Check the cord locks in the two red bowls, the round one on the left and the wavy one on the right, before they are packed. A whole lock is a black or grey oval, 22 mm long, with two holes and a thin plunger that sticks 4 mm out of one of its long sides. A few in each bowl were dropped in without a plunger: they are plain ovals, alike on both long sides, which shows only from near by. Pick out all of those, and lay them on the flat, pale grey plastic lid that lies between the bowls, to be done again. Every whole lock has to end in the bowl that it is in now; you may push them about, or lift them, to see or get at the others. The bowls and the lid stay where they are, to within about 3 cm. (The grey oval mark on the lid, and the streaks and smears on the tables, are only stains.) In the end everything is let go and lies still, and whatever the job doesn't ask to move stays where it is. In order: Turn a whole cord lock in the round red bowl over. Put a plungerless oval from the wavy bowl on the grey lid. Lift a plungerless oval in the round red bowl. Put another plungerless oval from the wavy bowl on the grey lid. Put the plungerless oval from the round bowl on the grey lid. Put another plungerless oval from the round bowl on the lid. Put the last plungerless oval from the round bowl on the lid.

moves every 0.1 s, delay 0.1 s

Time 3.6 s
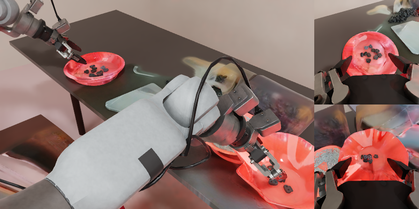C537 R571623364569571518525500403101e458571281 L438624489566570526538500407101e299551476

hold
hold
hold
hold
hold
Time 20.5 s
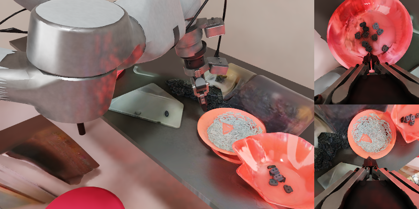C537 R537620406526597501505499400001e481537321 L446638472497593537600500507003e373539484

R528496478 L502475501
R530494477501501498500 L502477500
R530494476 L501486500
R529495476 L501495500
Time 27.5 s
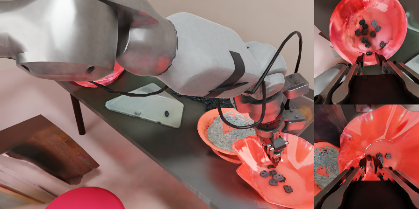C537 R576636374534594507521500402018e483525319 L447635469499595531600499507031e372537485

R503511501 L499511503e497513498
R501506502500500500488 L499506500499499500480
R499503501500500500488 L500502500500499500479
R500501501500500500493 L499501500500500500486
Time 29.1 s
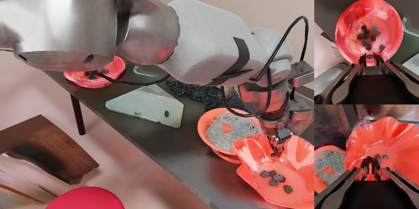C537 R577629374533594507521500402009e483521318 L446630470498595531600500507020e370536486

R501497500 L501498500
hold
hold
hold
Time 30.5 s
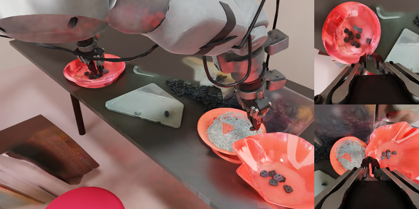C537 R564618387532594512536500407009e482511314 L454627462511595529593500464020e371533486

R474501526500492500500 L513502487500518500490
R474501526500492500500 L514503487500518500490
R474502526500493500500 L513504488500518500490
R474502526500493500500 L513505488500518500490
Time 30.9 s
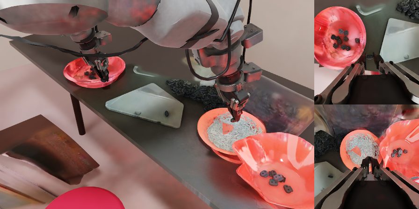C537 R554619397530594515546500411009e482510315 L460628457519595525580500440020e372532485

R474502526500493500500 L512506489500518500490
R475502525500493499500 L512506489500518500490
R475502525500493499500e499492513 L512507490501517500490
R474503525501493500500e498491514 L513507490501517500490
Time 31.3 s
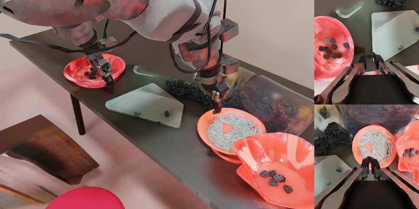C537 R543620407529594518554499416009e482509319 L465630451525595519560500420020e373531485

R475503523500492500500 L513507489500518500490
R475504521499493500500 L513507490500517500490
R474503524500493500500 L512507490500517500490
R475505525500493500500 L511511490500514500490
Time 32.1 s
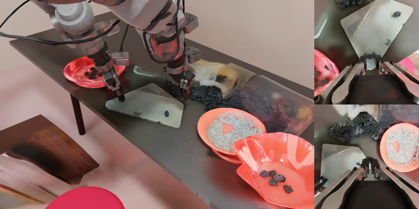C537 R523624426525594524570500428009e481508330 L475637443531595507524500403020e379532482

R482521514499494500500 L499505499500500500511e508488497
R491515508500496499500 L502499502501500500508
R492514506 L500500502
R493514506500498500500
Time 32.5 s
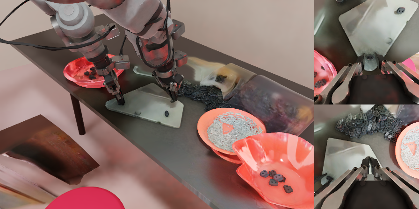C537 R517630432523594526575500434009e480510336 L474639443530595507525500403029e381530482

R492514506e497503512
R495511503499499500500e497501511 Le504490499
R497508502 Le505488498
R499505502
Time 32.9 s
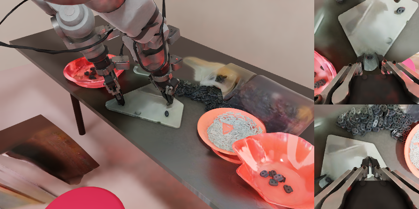C537 R514634434522594526576500435008e479512340 L474639443530595507525500403029e382528481

R499507500
R500508500
R499509500
R499509500 Le505489498
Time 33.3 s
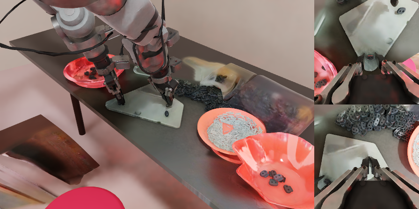C537 R514637435522594526576500435008e479513341 L474639443530595508525500403029e382527481

R500506500 Le505488498
R500504499500499500513 L500499502
R501502500500499500513
R501502499500500500510
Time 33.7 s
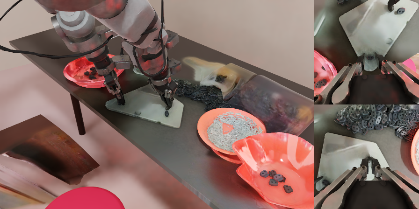C537 R513638435522594526577500436014e479514342 L474639443530595508525500403029e384525481

R500502498
R499502498
hold
hold
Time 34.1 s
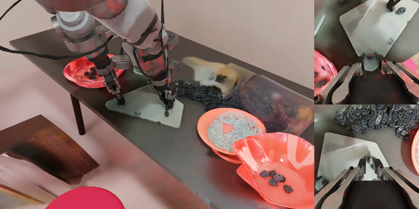C537 R513638435522594526577500436020e479514341 L474639443530595508525500403029e383524481

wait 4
R501490500 L498492502500506499500
R501481500 L497483505500511499500
R504471496500500500540 L492480516500514500500
R505468492501500500540 L488481522500517500500
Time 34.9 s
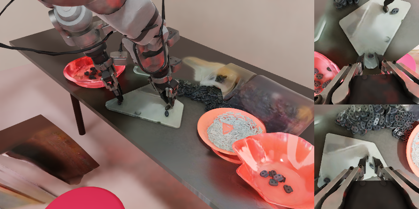C537 R514634434522594526577500436026e479511339 L473635444531595503513499401029e380520483

R509472485501500500540 L484485528501517499500e476469509
R510478480500499500540 L483487528500516499500e479467506
R512482476500499500539 L482489531501517500500
R513484474500500500525 L482491533501516500500
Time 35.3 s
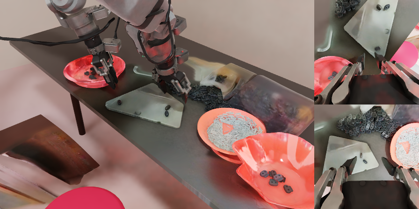C537 R518625427522594526577500436082e480504331 L467629453532594494486499401029e371510486

R513485473500500500511e498480481 L482494533501516500500
R512484474e496479483 L482496533501516500500e489477499
R512485477 L483498533500516500500e495476497
R510488481 L482500536502516500500
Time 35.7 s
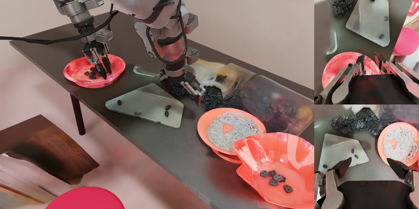C537 R523619416522594526577500436100e480498324 L460627463530594485460498408029e363503488

R504493491 L482502537502516500500
R501497498e496487507 L481503534500516500500
R499499501e495486512 L483504535500515500500
R501498500 L483505535501516500500
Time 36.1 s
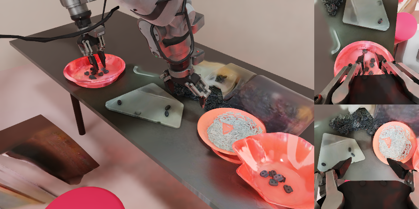C537 R525617412521594527577501436100e479494321 L453627475526594478437499422029e362500487

R501498500 L483506534501516499500
R500498502 L482507531501515500500
Re495489511 L488506522501508500500
Re494487513 L492505518500507500500e499510503
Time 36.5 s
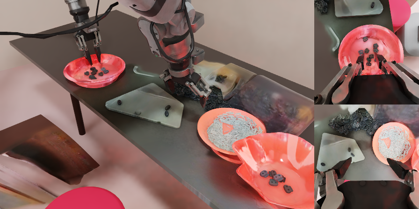C537 R525617412521594526577500436100e478493323 L446629487521594473421500438029e362502488

R503498499 L490504516500509500500
R501500499 L492504518500507500500
L493503514500506500500
Re495490512 L496503509501503500500
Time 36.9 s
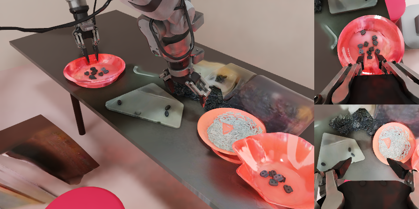C537 R525617412522594526577500436100e477490325 L442630492518594470414500449029e362504488

Re494488514 L496503507501503500500
R502499499 L495503507500504500500
L495503508500503500500
L495503508500503500500
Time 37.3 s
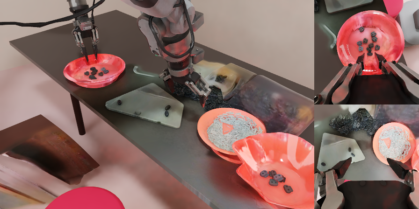C537 R525617412522594526577500436100e476488328 L441630495517594469412500453029e363506488

L495503508500504501500
Re495492511 L496503508500503501500
Re495492510 L498502505
L499502502
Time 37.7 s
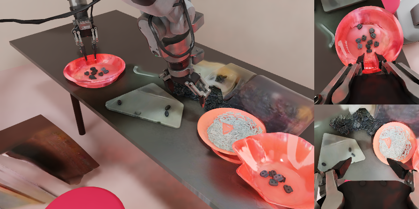C537 R525617413522594526577500436100e475487330 L440631497515594468409500458029e364507488

hold
hold
hold
hold
hold
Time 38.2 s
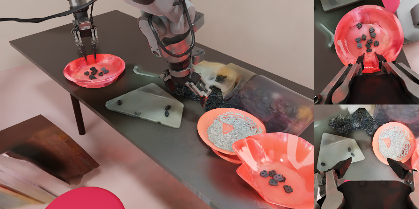C537 R525617412522594526577500436100e475486330 L439631498514594468409500458029e364507488

hold
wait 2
L501507497
L503514494
L502518492
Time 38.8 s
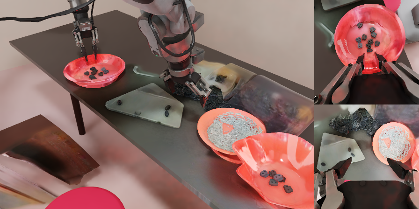C537 R525617412522594526577500436100e475486331 L440633497515594469410500457029e364508488

L502517494
L501513496
L501509496
L501504498501500500481
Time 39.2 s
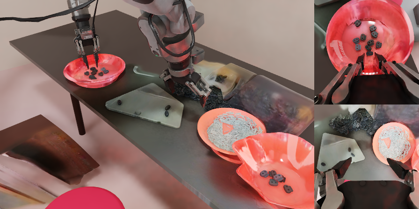C537 R525617412522594526577500436100e475486331 L441639495514594469410500457029e367511488

L500503498500500500481
L499502498500500500487
L498503499500500500491
L498502499500500500491
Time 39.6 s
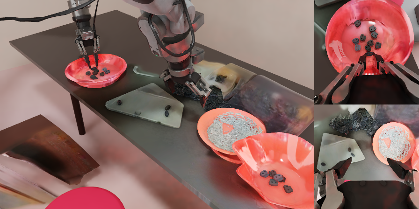C537 R525617412522594526577500436100e475486331 L441639495515594469410501457021e367511488

L498502499500500500491
L498493499
L498483499
L499477500
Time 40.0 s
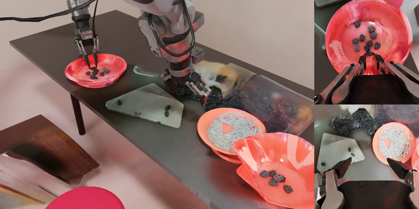C537 R525617412522594526577500436100e475486331 L441637495515594469410500457021e366510488

L501476500
L500486500
L500494500e495501501
Le497503502
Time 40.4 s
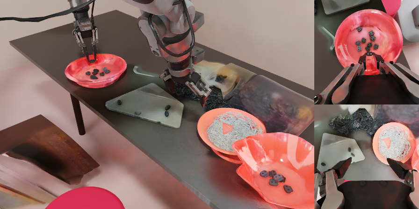C537 R525617412522594526577500436100e475486331 L441630495515594469410501457021e363506488

L500500498
L500501498
L500500498
hold
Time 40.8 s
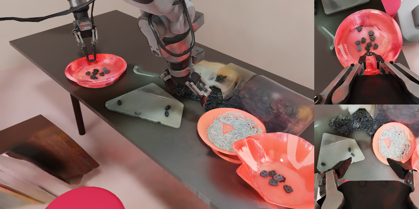C537 R525617412522594526577500436100e475486331 L441630495515594469410501457021e363506488

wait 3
L506499493500495500490
L513497486500490500490
L518495479500486500490
L521494476500483500490
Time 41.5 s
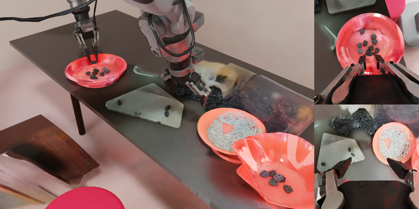C537 R525617412522594526577500436100e475486331 L444630492518594471415500447021e362505488

L521494473499483500490
L521494473499484500490
L522494474500484499490e495504502
L522494473500483499490e496506502
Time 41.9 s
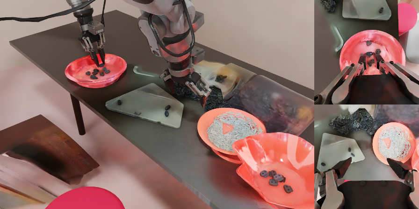C537 R525617412522594526577500436100e475486331 L453628483525594477432500427021e362504488

L522496470499483499490
L520498471499484500490
L520499471499484500490
L521501472499483500490
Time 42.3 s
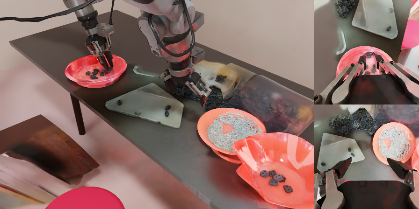C537 R525617412522594526577500436100e475486331 L462627473531594485455501411021e363506488

L521503471499483500490e522501493
L520505472500484500490e526498491
L518508476501484501490
L518511476500483500490
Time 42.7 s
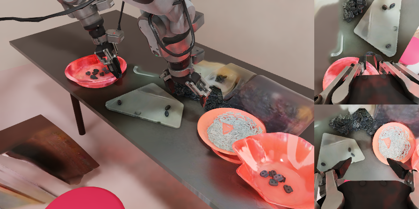C537 R525617412522594526577500436100e475486331 L471628463534594494480501402021e371508486

L518513474499484500490
L516512477499486500490e531502485
L513508485500491500490e526494486
L508508494502494501490
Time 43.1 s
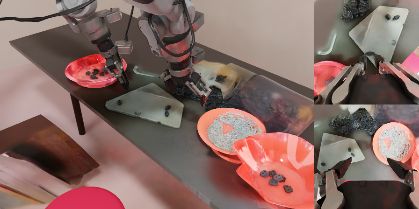C537 R525617412522594526577500436100e475486331 L478633453534594500503499400021e381512482

L508508496501494500490
L507510493500496500490
L506508495500497500490e512499492
L505506496500497500490e512496492
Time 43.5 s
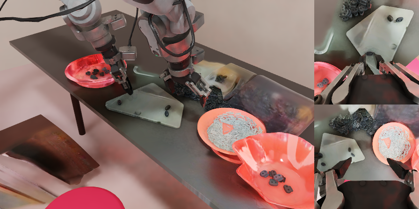C537 R525617412522594526577500436100e475486331 L481636450534594503510500401021e386513479

L502503500
L502503502
L502505502
L501507500
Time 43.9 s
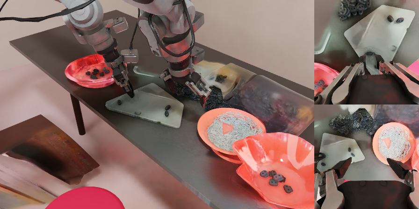C537 R525617412522594526577500436100e475486331 L482638449534594504512500401021e389512477

L500508500
L500505500500500500514e505498496
L500503501500500500513e504496497
L501500502500500500510
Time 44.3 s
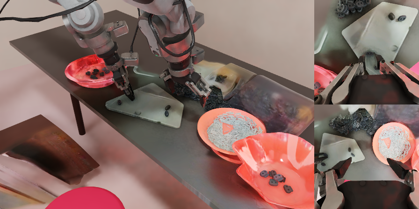C537 R525617412522594526577500436100e475486331 L482640449534594504512500401026e390513476

hold
hold
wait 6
L497491503500503500500
L495481505500506500500
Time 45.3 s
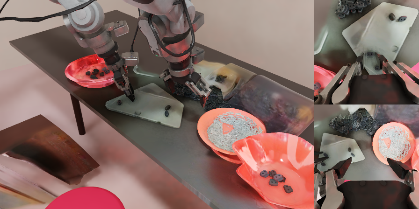C537 R525617412522594526577500436100e475486331 L482640449534594503511500401032e390512476

L490477513501508499491
L484479518500509499491
L478484522500509500493
L478485523500509500500e477477507
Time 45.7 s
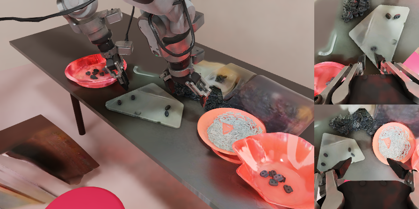C537 R525617412522594526577500436100e475486331 L477632455534594499499500400025e382505480

L477488522500509500500e479477505
L477489526501509500500
L477493525500509500500
L477496525500508500500
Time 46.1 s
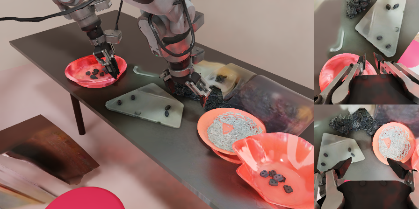C537 R525617412522594526577500436100e475486331 L467627464534594494484500401024e373498483

L477499525500508500500
L477500525500509499500e484490502
L477501526500509499500e486491502
L476503528501508500500
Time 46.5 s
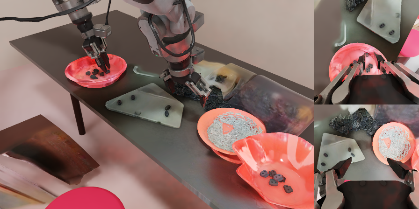C537 R525617412522594526577500436100e475486331 L458627474533594489470500405024e365495485

L477504527501508500500
L479505525500508500500
L487503517500504500500
L490502515500503500500
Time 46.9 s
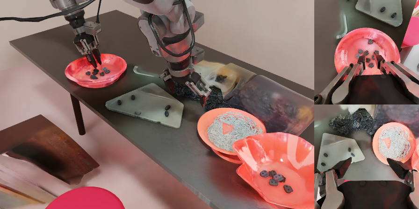C537 R525617412522594526577500436100e475486331 L448629484531594486459500409024e360494486

L490501512500505499500
L489502515501504500500e489505504
L491502510500504500500e491505504
L497501505
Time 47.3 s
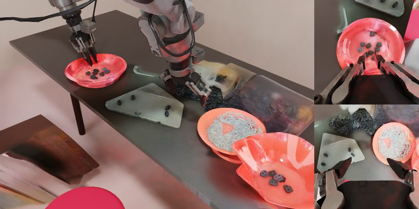C537 R525617412522594526577500436100e475486331 L444630489530594484453500412024e357495487

L496502504
L495502504500502500500
L494502505
L495502506500502500500
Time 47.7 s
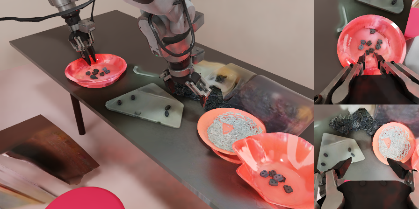C537 R525617412522594526577500436100e475486331 L442630491530594484451500413024e356496488

L494502505500503500500
L495502505
L497502502
hold
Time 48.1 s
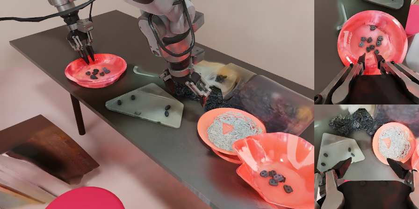C537 R525617412522594526577500436100e475486331 L440631493529594483449500414024e356496488

hold
hold
L501501499499506500506
L501501499499512500506
L503501502501515500505
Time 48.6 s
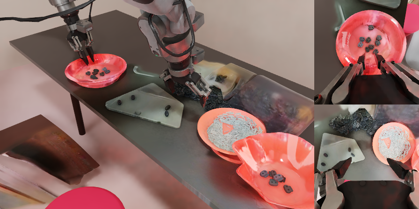C537 R525617412522594526577500436100e475486331 L440631492528594480443499418027e357497488

L503502502501517500500
L503502502500517500500
L503502503500517500500
L504502502500518500500
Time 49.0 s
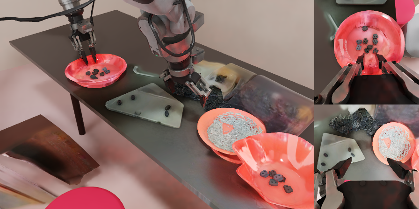C537 R525617412522594526577500436100e475486331 L441632492522594474424500435029e363499487

L505501502501518500500e513512499
L505501502501517499500e512513499
L507501500499517499500
L505502501500518500500
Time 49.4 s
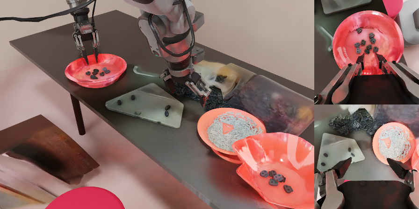C537 R525617412522594526577500436100e475486331 L442632492515594469410500457029e369503486

L505502503501518500500
L504501502500517500500
L505501501500517500500
L505502502501518499500
